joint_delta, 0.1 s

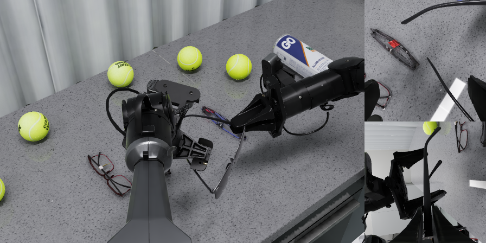R joints 10 69 -36 92 62 -26, 239 -68 164, 29 93 -22, -3 -22 -98, 8. L joints -36 85 -73 -11 51 27, 292 52 129, 36 -41 -84, -84 -54 -9, 99. Camera -174 404 724, 58 -47 -67, -63 -78 0

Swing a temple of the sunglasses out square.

R500500500500500500492 L512455541569488473501
